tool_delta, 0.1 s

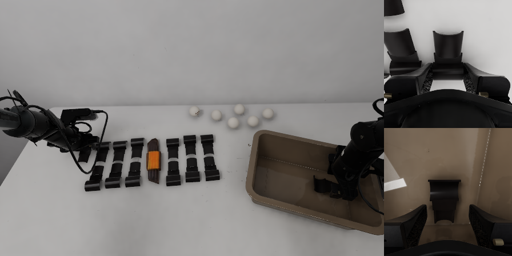R 382 555 278, 12 99 4, 27 -7 96, 63. L -364 571 424, -3 92 39, -100 0 -7, 42. Camera 586, -1 75 66, 100 2 0

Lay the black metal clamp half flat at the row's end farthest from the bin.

R497494511502499501499 L504499501500502501497
